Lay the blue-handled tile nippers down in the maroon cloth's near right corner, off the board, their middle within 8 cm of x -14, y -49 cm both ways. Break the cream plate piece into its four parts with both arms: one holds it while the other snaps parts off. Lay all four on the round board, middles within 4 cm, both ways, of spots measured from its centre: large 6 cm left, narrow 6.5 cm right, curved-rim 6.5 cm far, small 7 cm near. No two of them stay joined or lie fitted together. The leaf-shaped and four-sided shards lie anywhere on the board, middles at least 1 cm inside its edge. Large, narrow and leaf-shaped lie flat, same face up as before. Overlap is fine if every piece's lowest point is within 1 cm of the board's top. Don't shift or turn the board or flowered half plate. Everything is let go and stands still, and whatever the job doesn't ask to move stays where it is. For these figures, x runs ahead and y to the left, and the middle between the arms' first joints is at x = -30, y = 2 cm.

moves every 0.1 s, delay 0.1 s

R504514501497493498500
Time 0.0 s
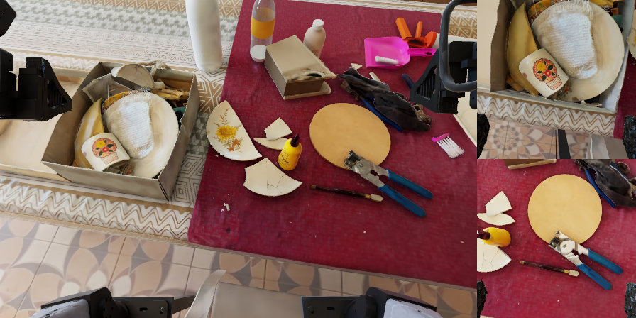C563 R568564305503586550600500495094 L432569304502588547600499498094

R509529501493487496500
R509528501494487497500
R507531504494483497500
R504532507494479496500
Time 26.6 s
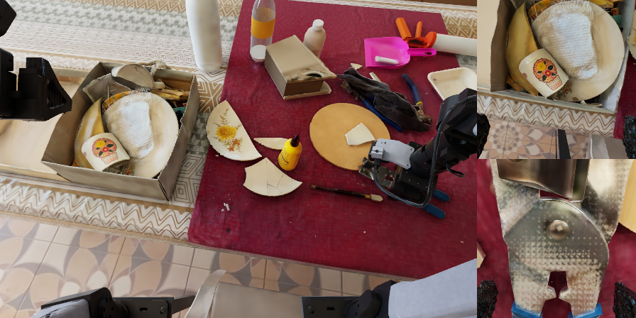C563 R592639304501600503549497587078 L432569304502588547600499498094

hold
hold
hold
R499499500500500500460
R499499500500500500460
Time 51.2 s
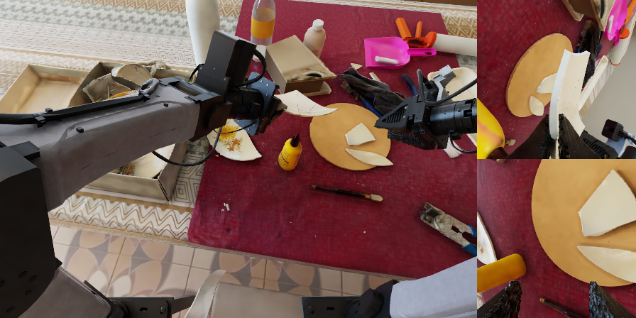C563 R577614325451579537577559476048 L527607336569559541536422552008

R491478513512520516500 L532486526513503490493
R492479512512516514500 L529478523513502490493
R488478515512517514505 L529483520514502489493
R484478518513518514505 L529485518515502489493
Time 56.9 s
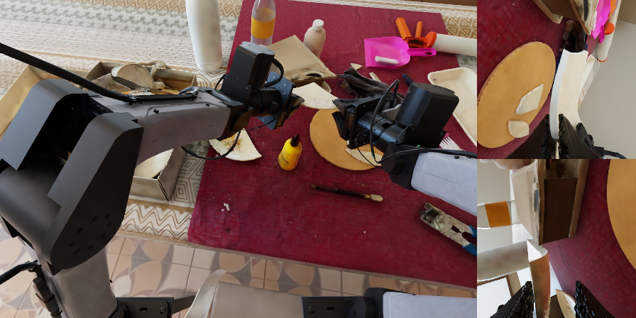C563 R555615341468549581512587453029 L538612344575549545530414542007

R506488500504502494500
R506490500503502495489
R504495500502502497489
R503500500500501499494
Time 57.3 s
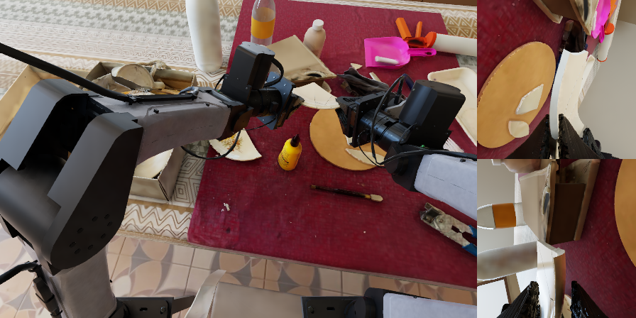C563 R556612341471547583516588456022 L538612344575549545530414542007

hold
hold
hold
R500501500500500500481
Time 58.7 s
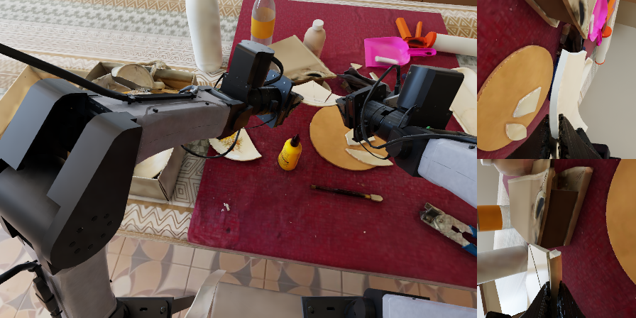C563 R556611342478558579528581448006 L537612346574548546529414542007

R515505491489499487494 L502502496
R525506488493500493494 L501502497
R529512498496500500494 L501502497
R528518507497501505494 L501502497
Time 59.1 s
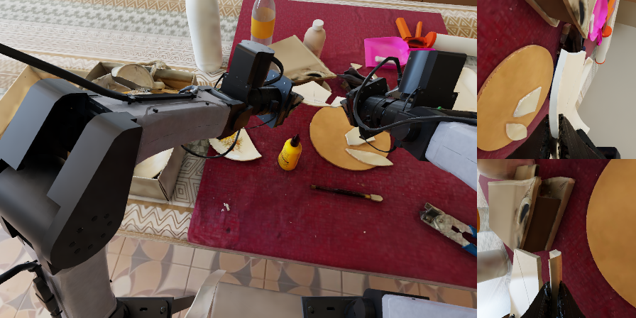C563 R561611341486567573537572441006 L537612345575548546530414542007

R519524520498500509494 L500502498
R512531528498499512494 L499502499
R510529532500499513494 L499502500
R510526534502500514494 L499502500
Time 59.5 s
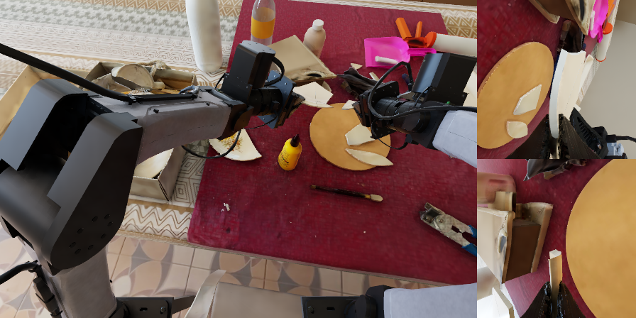C563 R569619345485570570532571437006 L538612345575548545530414541007

R511525535503501514494 L499502500
R507519527503501512494 L499503500
R504520519502501511494 L499502500
R501520514502500510494 L499502500
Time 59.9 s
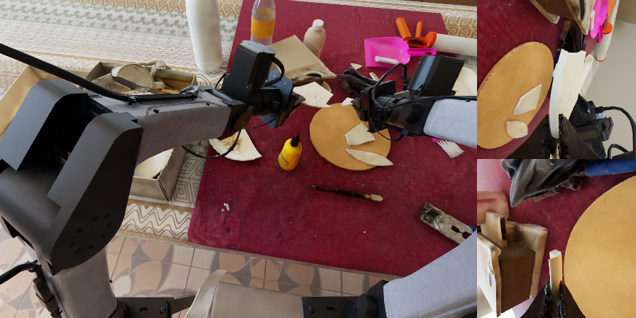C563 R573627354481568571525573437006 L538612345575548545530414541007

R499523512502500508494 L499502500
R497527507501500507494 L499502500
R496520504501500506494 L499502500
R495514501501500506494 L499502500
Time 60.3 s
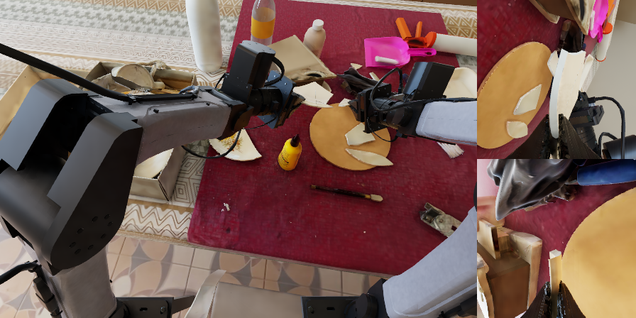C563 R574631358479566572522575438006 L538612345575548545530414541007

R495512499500499505514 L499502500
R494513497498499506514 L499502500
R494515496497499506512 L499502500
R494515495497499506500 L499502500
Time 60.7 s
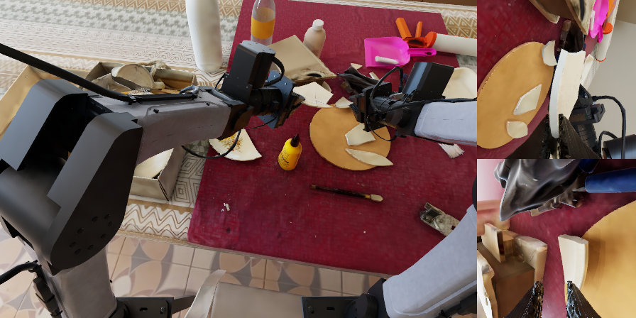C563 R574631359480564574522576439019 L538612345575548545530414541007

R495514495497499505500 L499502500
R496511495498499503500 L499502500
R502506487 L499502500
R508503480
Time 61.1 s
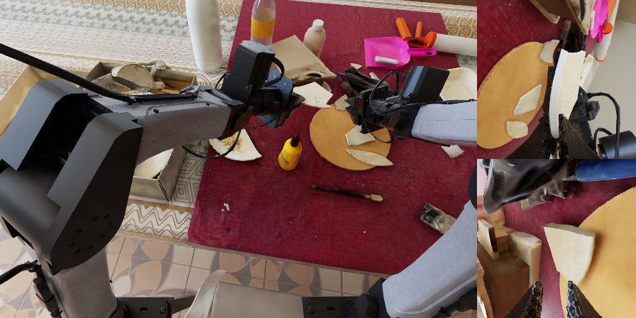C563 R573634358476564573519577439019 L538612345575548545530414541007

R511499475
R512490476
R504465478504500498500
R497448478505500498500
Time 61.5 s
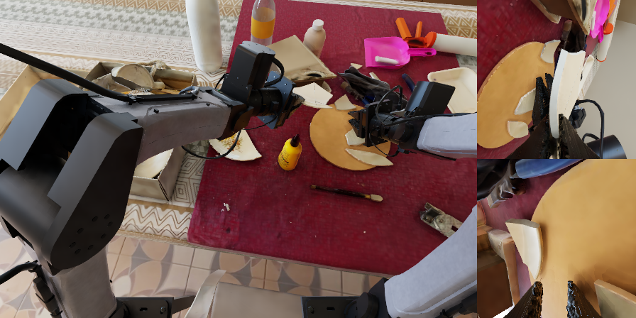C563 R575637350475566571515575435019 L538612345575548545530414542007

R480439477507501499509
R466440474508503501509
R461457469506505503513
R463469471504506504509
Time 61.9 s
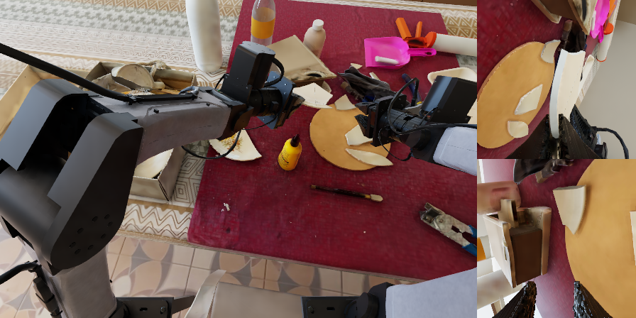C563 R569621343475560576514580442030 L538612345575548545530414542007

R475473476505509502505
R480471480507511501509
R479468481509511501509
R483470485508511501505
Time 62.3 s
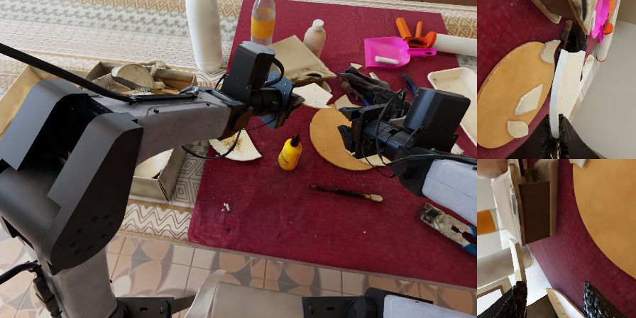C563 R556616334473557578508582443042 L538612345575548545530414542007

R486473492508511501506
R488477497508511501505
R490486505507510500500
R495490512506510499500
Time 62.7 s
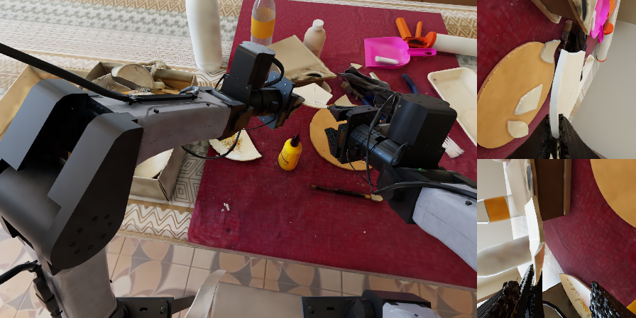C563 R547611330474552581503585447049 L538612345575548545530414542007

R502490515506509498500
R506495516504508497500
R507494516504507497500
R506491517505506497500
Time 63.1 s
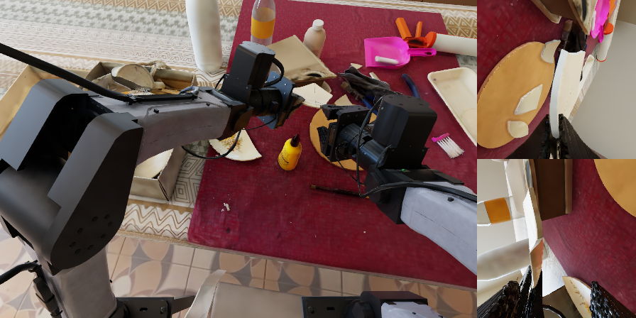C563 R545613332476552582500585447049 L538612345575548545530414542007

R505487518506505497500
R505484519507504497500
R505483519507504497500
R504483519507504497500
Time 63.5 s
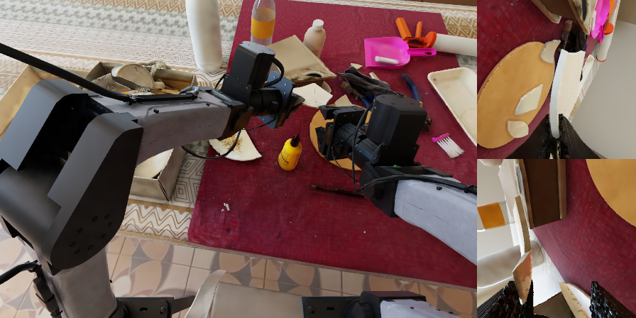C563 R545615334477552582499584446049 L538612345575548545530414542007

R504483516507504497500
R504482513506504497500
R505481511506504497500
R505481511506504497500
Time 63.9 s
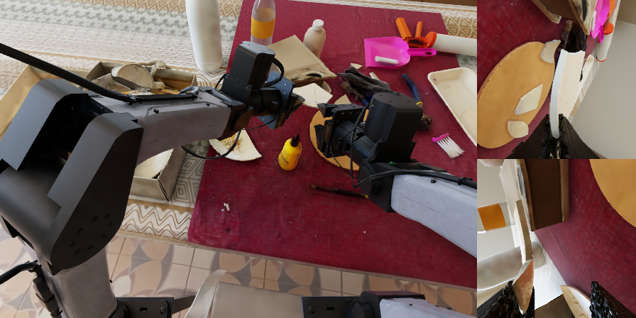C563 R545616336477552582499585447049 L538612345575548545530414542007

R505481510506504497500
R505482510506504497500
R504484509505503497500
R503488505504502498500
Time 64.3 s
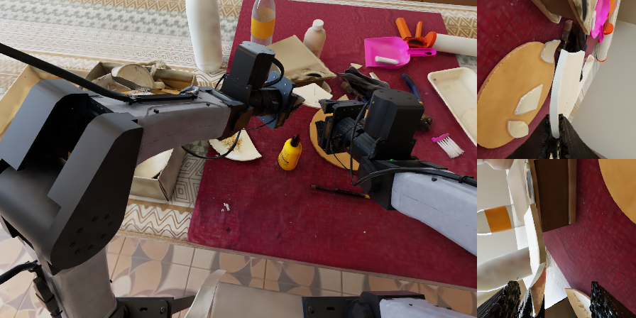C563 R545614338479550584499586449049 L538612345575548545530414542007

R502493502502501499500
R501496500
R500496500
R500496499
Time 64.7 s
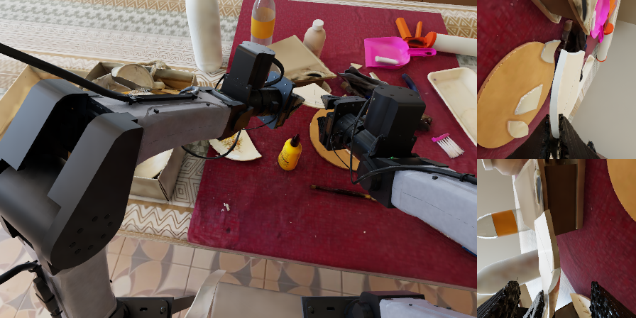C563 R546612339481549585499587450049 L538612345575548545530414542007

R500496499
R500497499
hold
hold
hold
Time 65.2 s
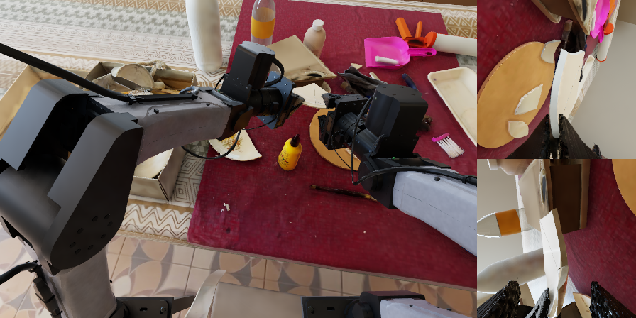C563 R546611339481548586500587451049 L538612345575548545530414542007

hold
hold
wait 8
R500502502498501502491
R500504503495502504491
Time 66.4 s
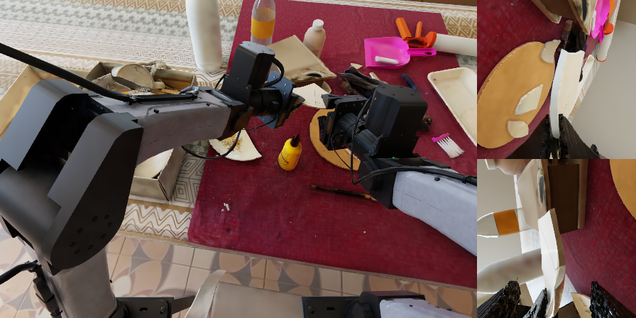C563 R546611339481548585500587451048 L538612345575548545530414542007

R500504503495502504483
R500507501495501504488
R500511498495501503494
R499510498496501503500
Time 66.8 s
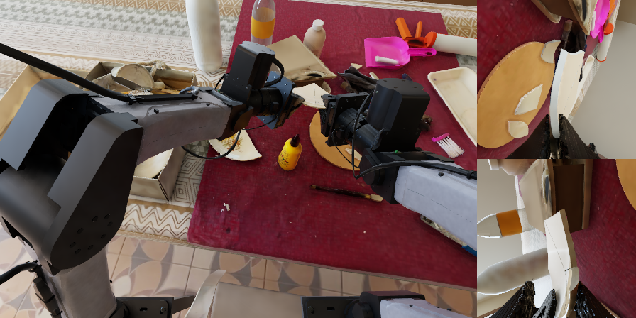C563 R546610340481549585499587450030 L538612345575548545530414542007

R499509499497501503500
R499508499497501503500
R499508499497501503488
R499508499497500502488
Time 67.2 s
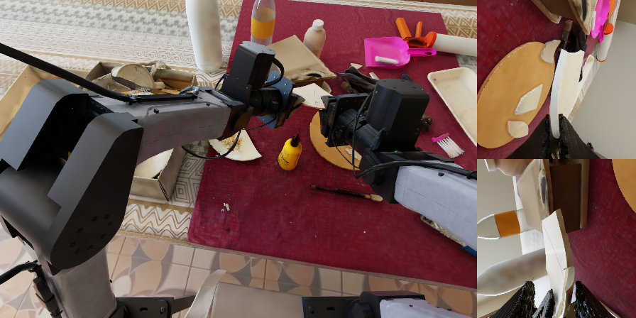C563 R546610340481550585498586449027 L538612345575548545530414542007

R499508499498500501494
R499505500
R500502500
hold
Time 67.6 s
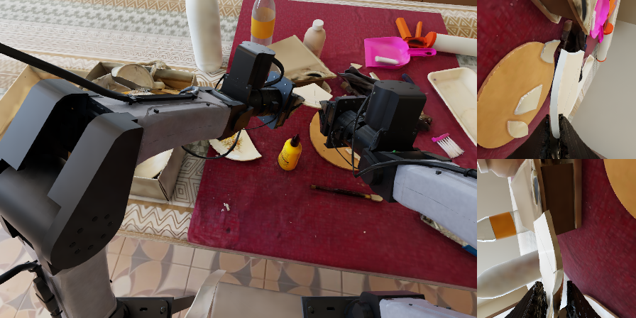C563 R546612339481552584496585447018 L538612345575548545530414542007

R500500500500500500482
R500500500500500500482
R500500500501500500495
hold
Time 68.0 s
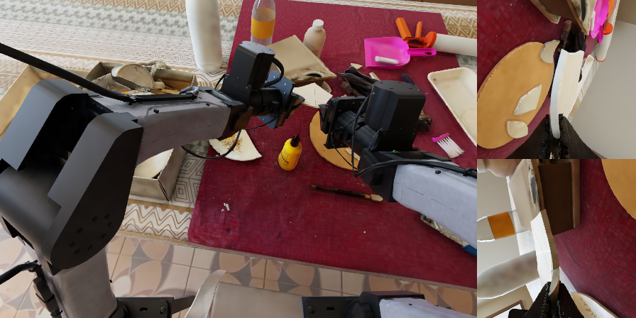C563 R546612339481552583496584446005 L538612345575548545530414542007

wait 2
R501499501495500501496
R503499501488500502496
R503499500482500504496
R504500499479500504496
R505500496478501504496
R505499494478502504496 L501500498
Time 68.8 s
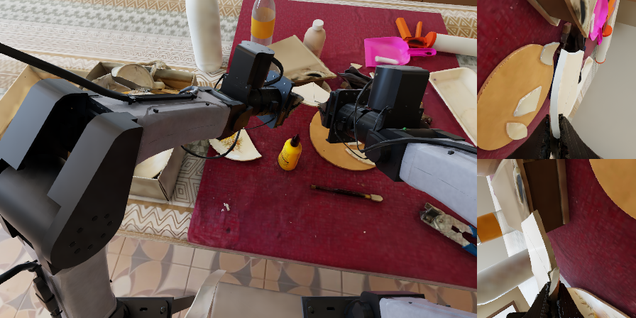C563 R546612340477563574495575434005 L537612345575548546529414542007

R509499486484502503496 L501500498
R513500479490502501496 L501500498
R520506473497498498496 L501500498
R525511467500495495496
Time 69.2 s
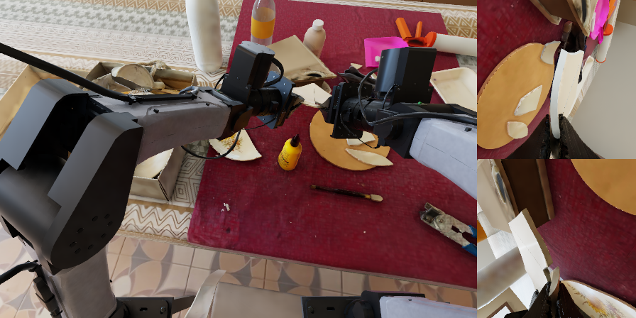C563 R546612338473571566492566426005 L538612345575548545530414542007

R531519464504491492496
R526520467508485491496
R515512476510484492496
R514509480513482492496
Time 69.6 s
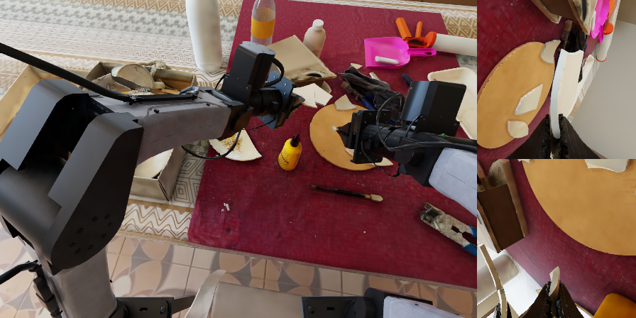C563 R557621327475572565497566425005 L538612345575548545530414542007

R514509481515479491496
R514508482514482492496
R511511482513481492496
R508516483512481492496
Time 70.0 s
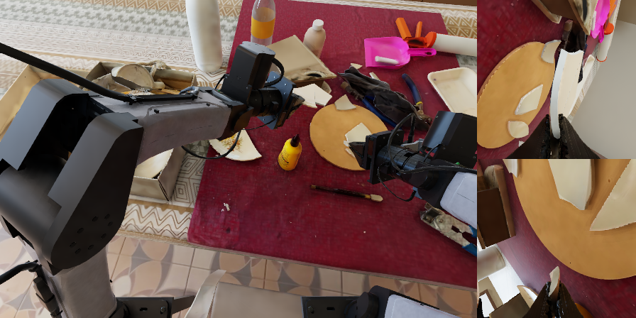C563 R565625322471567569511573433005 L538612345575548545530414542007

R506522485509483494496
R502525487506486495496
R495521492505489497496
R492518495505492498496
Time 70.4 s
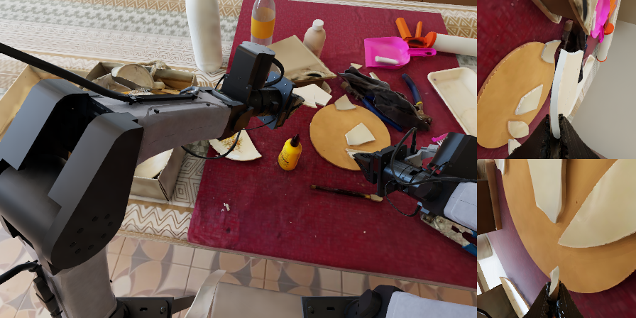C563 R569632318467564569522577440005 L538612345575548545530414542007

R493512496503494499496
R495506497502496499496
R496500498502497499516
R495501497501497500516
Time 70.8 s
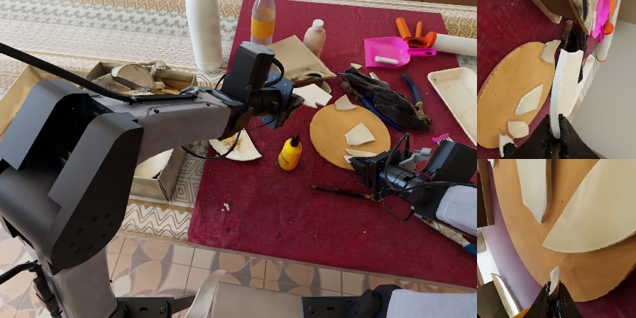C563 R568636318466562570525578443006 L538612345575548545530414542007

R494502495500497501513
R494503494499497501500
R494503494499498501500
R496503495
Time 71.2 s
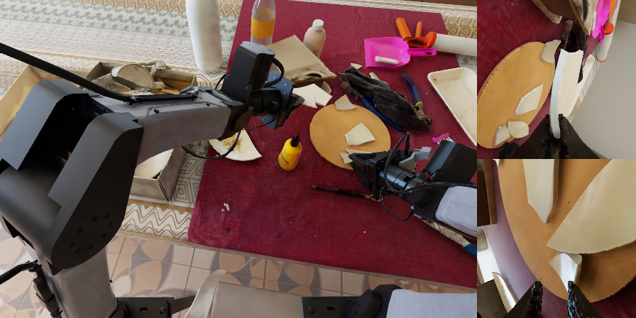C563 R568635318465561571526579445020 L538612345575548545530414542007

R502502488
R508499483
R512498477
R511495475
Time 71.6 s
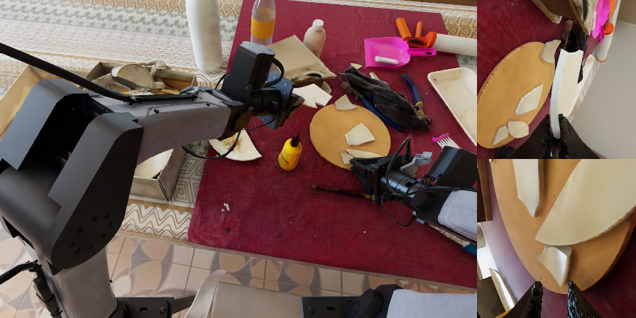C563 R569637315465562570526579444020 L538612345575548545530414542007

R504478483501498501500
R498462490503498503500
R485456507507498506508
R479455522511499509508
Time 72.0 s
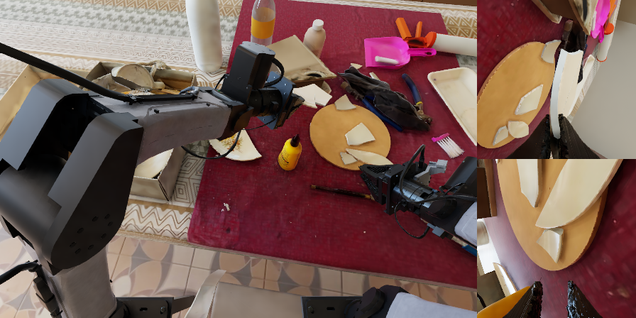C563 R571631310465560572526580446021 L538612345575548545530414542007

R475464533513500512513
R476468540516502513509
R484473536515504511505
R486476538515505512509
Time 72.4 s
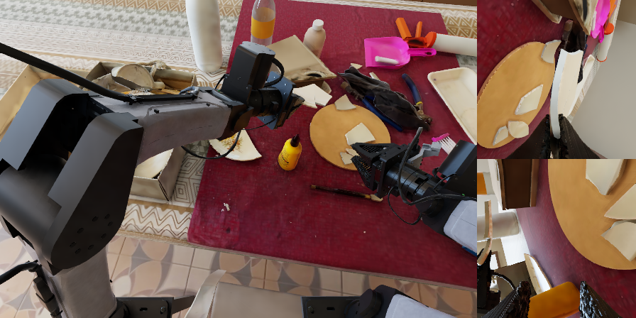C563 R562623318457548577520588457036 L538612345575548545530414542007

R486473542517505512509
R488474539517505510505
R489473540517506509506
R492472542517507507506
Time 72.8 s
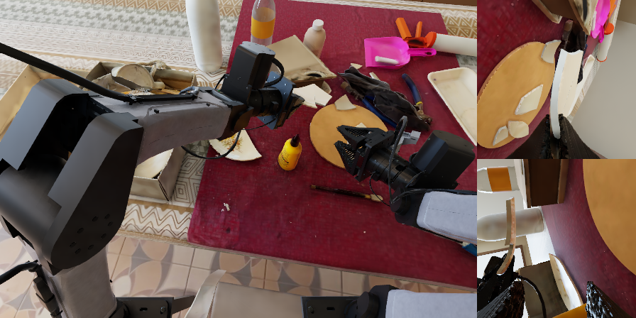C563 R555621327451534580510594466045 L538612345575548545530414542007

R496475536514508505500
R499475537512508503500
R502473538512509502500
R501478537510508501500
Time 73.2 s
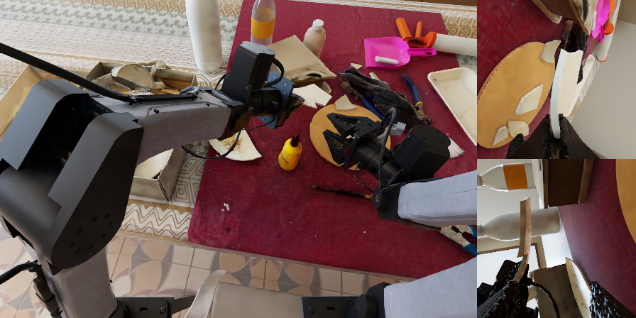C563 R550619334450525583504596473049 L538612345575548545530414542007

R502484529507507502500
R504487525505507501500
R506488524505507501500
R505489523504507501500
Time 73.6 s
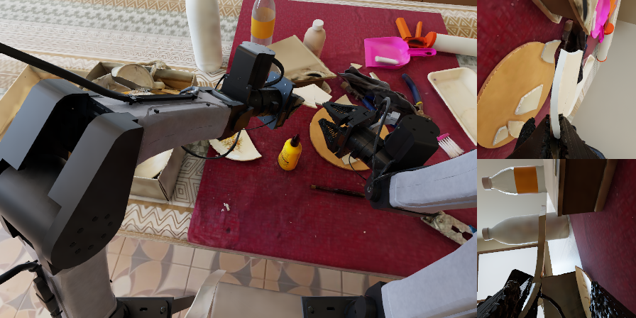C563 R548617340450522584503597477049 L538612345575548545530414542007

R505491522504507501500
R504491521504507500500
R504491522504506500500
R504490521504506500500
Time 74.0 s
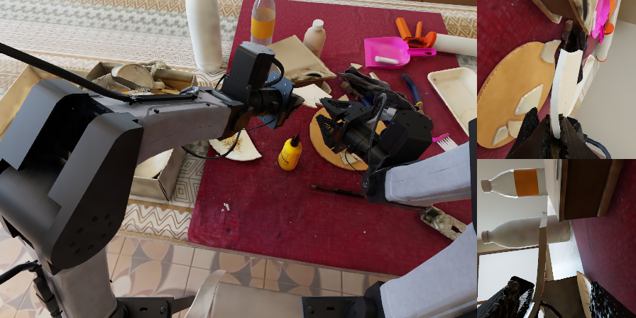C563 R547617343450521584503597477049 L538612345575548545530414542007

R506490519504506501500
R507491515503506501500
R507491514503506501500
R507490513503506501500
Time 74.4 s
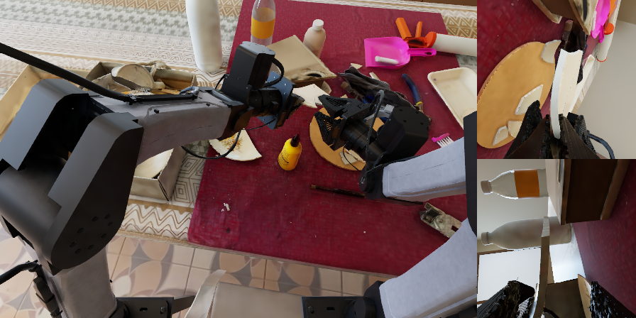C563 R546617345450521584503597478049 L538612345575548545530414542007

R507490513503506501500
R507490513503506501500
R506492511503505500500
R504495507502504500500
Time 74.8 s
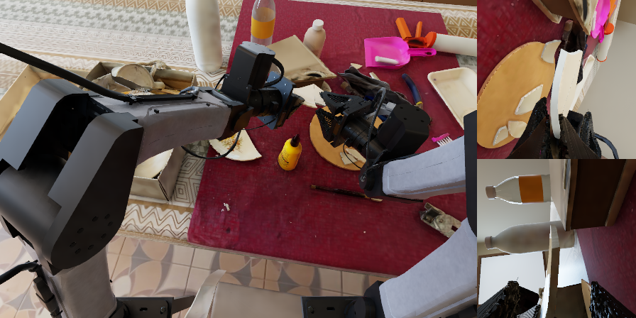C563 R547616347453520586502598479049 L538612345575548545530414542007

R502498503
R501499501
hold
hold
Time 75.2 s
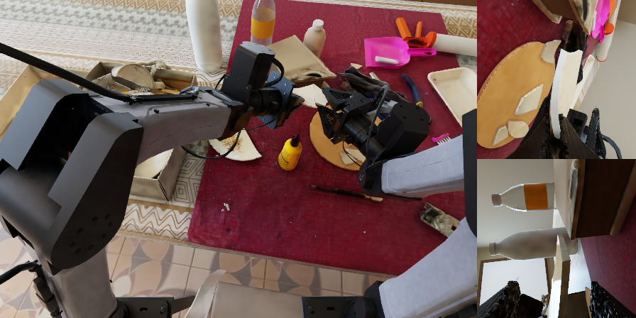C563 R548615348455519588501598480049 L538612345575548545530414542007

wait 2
R499502499499500502491
R499504499497500505491
R499504499497500505483
R499503499498500503488
